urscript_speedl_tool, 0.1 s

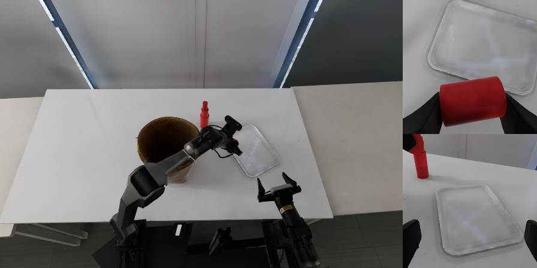R 293 907 323, -19 29 94, 97 -8 22, 100. L 133 881 476, 40 83 38, 70 -1 -71, 53. Camera 1073, 1 86 50, 100 -1 0

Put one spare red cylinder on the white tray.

speedl(in_tool([0.000, 0.000, 0.000, 0.00, 0.00, 0.00]), a=5) # right
rq_move(0) # right
speedl(in_tool([-0.006, 0.120, 0.248, -0.09, 0.14, 0.03]), a=5) # left
rq_move(224) # left
